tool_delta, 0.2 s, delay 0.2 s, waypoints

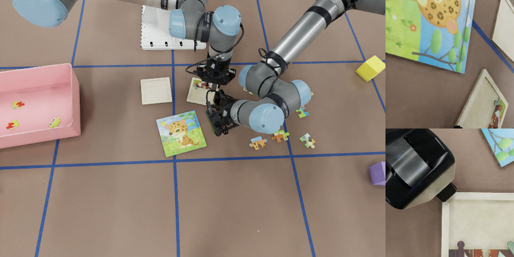R 111 797 548, 0 100 0, -98 0 18, 40. L 113 797 455, -34 76 55, -39 -65 66, 0. Camera 815, 4 91 41, 100 -4 0

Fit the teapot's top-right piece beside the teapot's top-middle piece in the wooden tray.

R500500460500500501499 L500500500500500499501
